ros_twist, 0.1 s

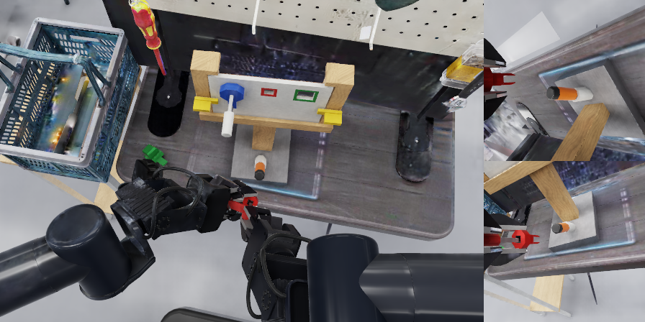R 360 56 211, 57 37 -73, -82 15 -56, 14. L 400 76 159, 37 -61 -70, 82 -15 55, 26. Camera 231 46 857, 32 7 -94, 21 -98 0

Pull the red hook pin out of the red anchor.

right_twist: {linear: {x: -0.006, y: -0.009, z: 0.019}, angular: {x: 0.00, y: 0.00, z: 0.00}}
right_gripper: {position: 0.000}
left_twist: {linear: {x: 0.000, y: 0.000, z: 0.000}, angular: {x: 0.00, y: 0.00, z: 0.00}}
left_gripper: {position: 0.013}
